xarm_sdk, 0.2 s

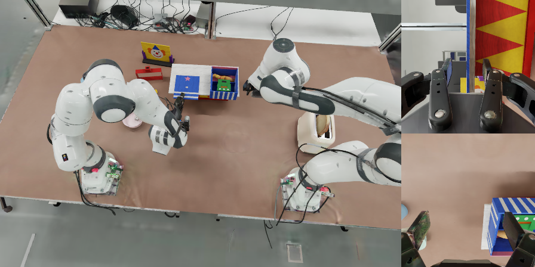R 333 -237 286, 11 1 -99, -2 100 1, 85. L 393 133 117, 97 -23 0, 0 0 -100, 40. Camera -292 -4 1190, 40 2 -92, 8 -100 2
right.set_servo_cartesian([332.6, -237.2, 286.3, 179.5, 6.4, -178.8])
right.set_gripper_position(850)
left.set_servo_cartesian([392.8, 133.3, 117.2, -90.0, -0.2, -103.2])
left.set_gripper_position(401)

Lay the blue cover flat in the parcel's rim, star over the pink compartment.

right.set_servo_cartesian([332.7, -237.1, 286.6, 179.6, 6.3, -178.8])
left.set_servo_cartesian([391.6, 133.2, 119.0, -89.9, -0.2, -103.3])
left.set_gripper_position(402)
